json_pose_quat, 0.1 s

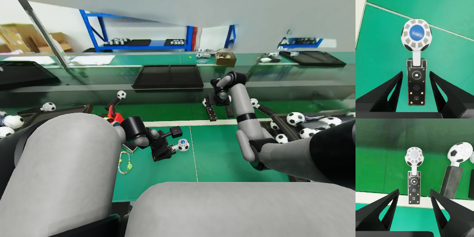R 618 -142 84, 44 4 -90, 12 -99 1, 70. L 360 111 29, 14 -36 -92, -93 -36 0, 62. Base. Camera 65 60 541, 70 0 -72, 0 -100 0
{"right": {"position": [0.618, -0.142, 0.084], "rotation": [0.009, -0.972, -0.059, -0.226], "gripper": 0.070}, "left": {"position": [0.360, 0.111, 0.029], "rotation": [0.109, 0.809, -0.555, 0.162], "gripper": 0.062}, "base": [0.000, 0.000, 0.000]}

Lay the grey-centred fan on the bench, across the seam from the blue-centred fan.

{"right": {"gripper": 0.072}, "left": {"position": [0.359, 0.112, 0.030], "rotation": [0.112, 0.811, -0.552, 0.159], "gripper": 0.064}}
